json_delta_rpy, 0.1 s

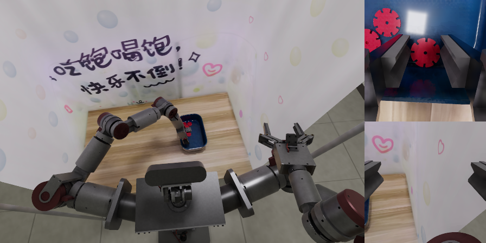R 144 -366 569, 88 -24 -42, -19 -97 17, 82. L 350 -68 38, 1 -21 -98, -99 -13 1, 31. Camera -141 -13 1171, 48 -3 -88, -9 -100 -1

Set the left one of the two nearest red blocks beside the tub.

{"left": {"position": {"x": 1.1, "y": 0.8, "z": 18.5}, "grip": 0.37}}
